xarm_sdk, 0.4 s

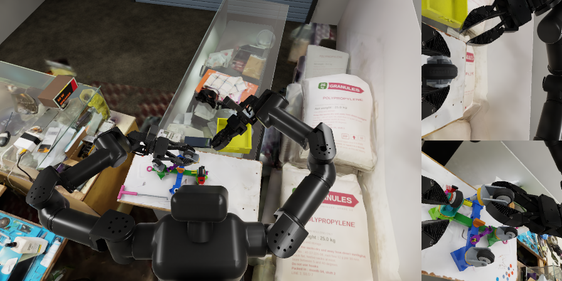R 418 -63 166, -46 69 -56, 88 28 -37, 21. L 356 40 178, -14 -94 -30, -99 14 1, 40. Camera -159 -7 1091, 55 -3 -84, -2 -100 3
right.set_servo_cartesian([418.1, -62.9, 166.1, -146.7, -47.6, 81.9])
right.set_gripper_position(166)
left.set_servo_cartesian([356.0, 40.2, 178.3, 178.4, -72.6, -96.6])
left.set_gripper_position(321)

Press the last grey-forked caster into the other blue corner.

right.set_servo_cartesian([419.8, -64.0, 167.3, -146.9, -47.7, 81.9])
right.set_gripper_position(169)
left.set_servo_cartesian([309.9, 76.6, 163.0, 183.6, -58.6, -108.0])
left.set_gripper_position(0)
